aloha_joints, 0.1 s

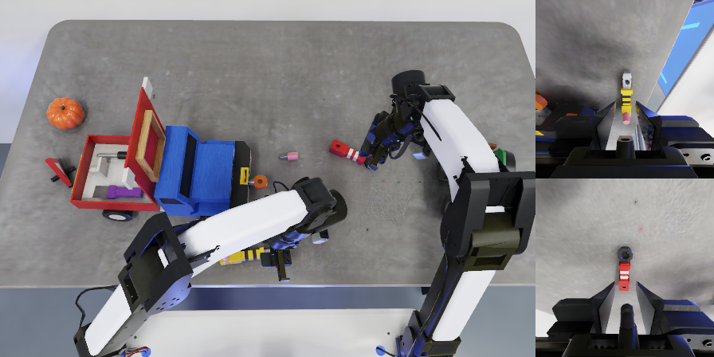R joints 2 115 91 -54 -17 120, 426 -240 68, 14 28 -95, -89 45 0, 34. L joints -62 129 108 -88 -9 20, 197 -1 62, -4 35 -94, -99 -11 0, 35. Camera 9 -5 835, 41 -1 -91, -1 -100 1
[-1.084, 2.244, 1.892, -1.527, -0.158, 0.348, 0.40, 0.039, 2.008, 1.596, -0.950, -0.296, 2.097, 0.39]

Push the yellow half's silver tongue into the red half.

[-1.082, 2.234, 1.845, -1.487, -0.157, 0.351, 0.40, 0.045, 2.019, 1.575, -0.911, -0.293, 2.112, 0.39]
